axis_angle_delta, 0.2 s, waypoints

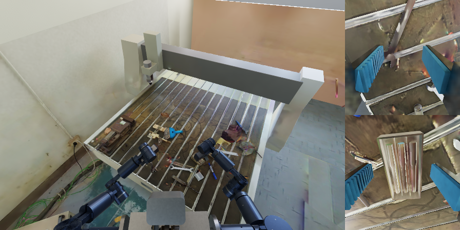R 567 -234 66, 15 12 -98, -53 85 2, 66. L 539 165 127, 25 0 -97, 66 -73 17, 43. Camera -72 -34 1257, 69 1 -72, -1 -100 -3

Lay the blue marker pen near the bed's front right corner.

right position: -2.8 -3.0 -0.7; rotation: -0.07 0.29 -0.95 6.8; gripper: 6.4
left position: 0.0 0.0 0.0; gripper: 4.2
